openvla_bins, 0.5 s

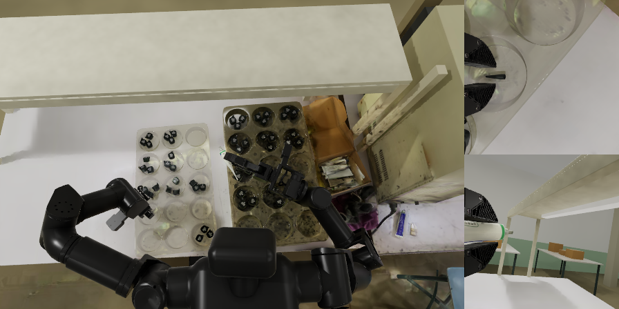R -14 10 1075, -91 -40 10, 3 19 98, 25. L -371 256 1353, 0 36 93, -71 -66 25, 20. Camera 1406, 0 -35 -94

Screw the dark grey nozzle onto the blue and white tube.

128 128 128 128 128 128 0 128 132 134 128 128 128 45
